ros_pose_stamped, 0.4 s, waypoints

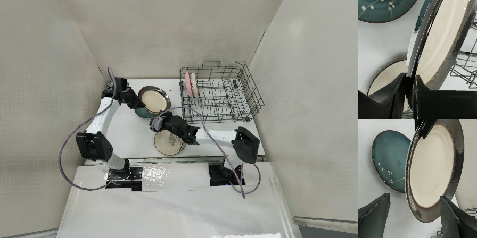R 268 91 231, 62 77 -17, 60 -33 73, 55. L 359 195 217, 50 -34 -79, 36 -75 55, 9. Camera -182 2 952, 51 -3 -86, -3 -100 2
right_pose: {position: {x: 0.2682, y: 0.0910, z: 0.2312}, orientation: {x: -0.499, y: -0.580, z: -0.644, w: 0.018}}
right_gripper: {position: 0.0545}
left_pose: {position: {x: 0.3590, y: 0.1954, z: 0.2171}, orientation: {x: 0.913, y: 0.252, z: 0.207, w: 0.245}}
left_gripper: {position: 0.0089}

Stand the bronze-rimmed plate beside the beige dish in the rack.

right_pose: {position: {x: 0.2772, y: 0.1030, z: 0.2175}, orientation: {x: -0.495, y: -0.572, z: -0.654, w: -0.020}}
right_gripper: {position: 0.0549}
left_pose: {position: {x: 0.3635, y: 0.1938, z: 0.2247}, orientation: {x: 0.907, y: 0.246, z: 0.229, w: 0.252}}
left_gripper: {position: 0.0000}
